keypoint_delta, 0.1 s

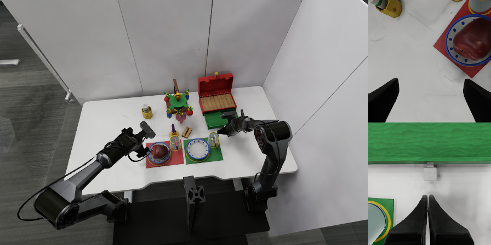R 224 944 551, -6 94 33, 98 0 19, 3. L -224 798 415, -7 89 44, 65 38 -66, 83. Camera 975, -1 84 55, 100 1 0

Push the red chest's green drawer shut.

R495507538504500502495500500 L462477488552469558495493506
